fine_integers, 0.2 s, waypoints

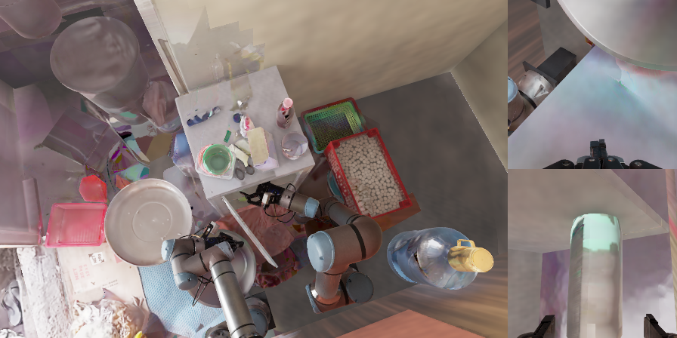R 549 88 437, 65 75 -13, -76 65 0, 86. L 312 182 387, -19 -84 -51, 84 13 -52, 1. Camera 266 142 1705, 25 -9 -96, -31 -95 0
54852,8750,43739,-7270,15884,6373,8571,31246,18168,38729,13323,20788,-13187,96

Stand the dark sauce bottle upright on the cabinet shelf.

52416,6287,43982,-7267,15906,6377,8606,31281,18188,38706,13307,20797,-13160,58
